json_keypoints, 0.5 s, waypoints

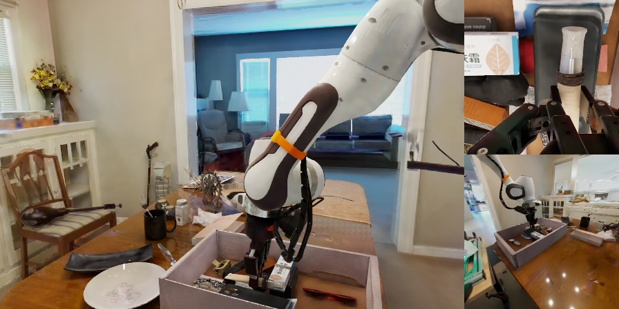R 476 -84 95, 4 9 -99, -11 99 9, 25. Camera 197 548 539, 47 -86 -19, -88 -48 -1
{"arm": {"points": [470.6, -95.2, 214.2, 478.1, -106.4, 92.8, 473.3, -61.9, 96.7]}}

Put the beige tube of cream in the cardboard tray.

{"arm": {"points": [473.2, -95.0, 191.3, 479.9, -91.4, 71.1, 477.5, -71.5, 73.3]}}
